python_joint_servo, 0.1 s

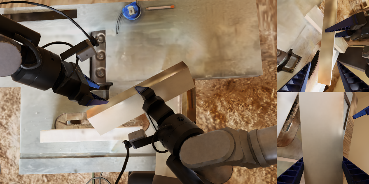R joints -94 -45 102 -128 -15 52 -71, 365 65 136, 46 58 -67, 64 30 70, 77. L joints -59 61 -34 -79 110 95 109, 375 170 201, -19 -58 -79, -69 -49 53, 64. Camera 305 -5 873, 11 11 -99, 0 -99 -11
right.servo_j([-1.646, -0.790, 1.783, -2.234, -0.263, 0.908, -1.240])
right.gripper.move(0.077)
left.servo_j([-1.029, 1.073, -0.598, -1.380, 1.914, 1.650, 1.896])
left.gripper.move(0.064)

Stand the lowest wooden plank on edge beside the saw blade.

right.servo_j([-1.586, -0.877, 1.786, -2.132, -0.117, 0.600, -1.411])
right.gripper.move(0.060)
left.servo_j([-1.098, 0.990, -0.630, -1.257, 1.927, 1.654, 1.809])
left.gripper.move(0.066)
